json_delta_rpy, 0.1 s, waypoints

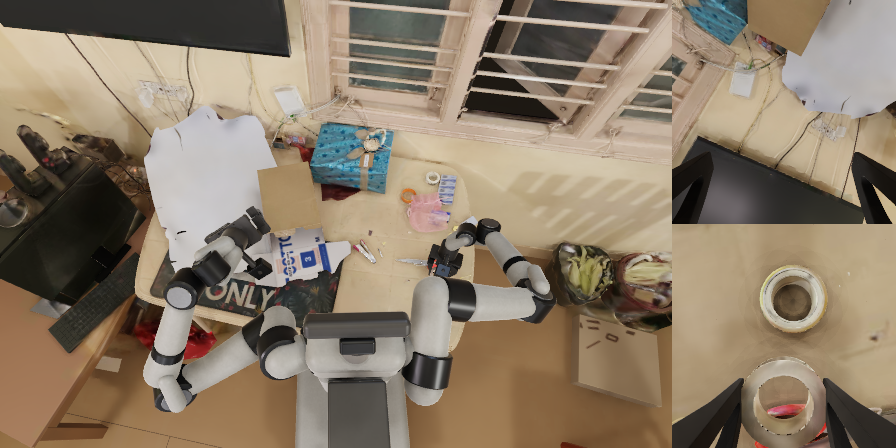R 294 -291 57, -40 18 -90, 41 91 0, 49. L 280 254 468, 77 2 -63, -35 85 -40, 89. Camera -153 21 1267, 47 2 -88, -1 -100 -2

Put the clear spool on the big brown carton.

{"right": {"position": {"x": 20.7, "y": 42.5, "z": 42.0}, "rotation": {"roll": -0.2, "pitch": -0.2, "yaw": -2.7}, "grip": 0.43}}
